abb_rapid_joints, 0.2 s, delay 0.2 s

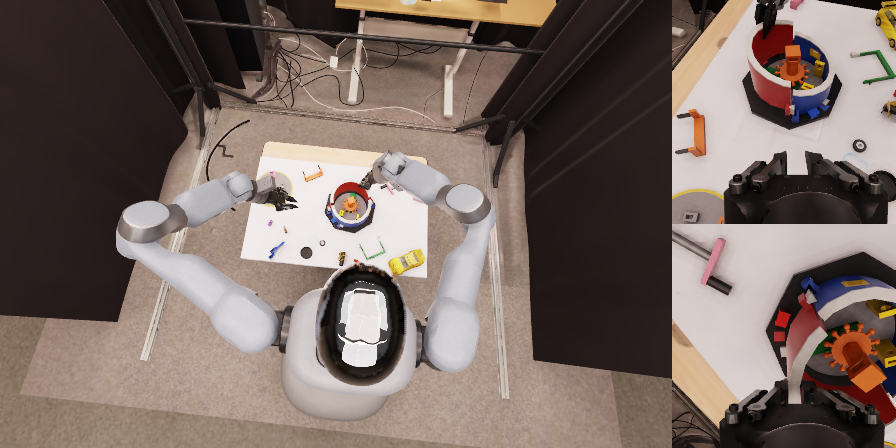R joints 25 76 -98 57 -97 25 24, 613 -13 108, 17 37 -92, -90 44 1, 14. L joints -41 -30 110 -90 -60 3 33, 469 233 170, 18 -54 -82, -95 -31 0, 21. Camera -1 42 1400, 31 2 -95, 10 -99 1
T_ROB_R: MoveAbsJ [25.1,75.5,-98.3,56.9,-97.5,25.4,24.3], vmax, fine, tool0;
T_ROB_R: g_MoveTo 13.5;
T_ROB_L: MoveAbsJ [-40.9,-29.9,109.8,-90.1,-60.1,3.4,32.7], vmax, fine, tool0;
T_ROB_L: g_MoveTo 21.0;

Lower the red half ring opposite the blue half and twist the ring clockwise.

T_ROB_R: MoveAbsJ [24.8,75.3,-98.5,56.9,-98.1,24.8,24.7], vmax, fine, tool0;
T_ROB_R: g_MoveTo 0.0;
T_ROB_L: g_MoveTo 21.9;
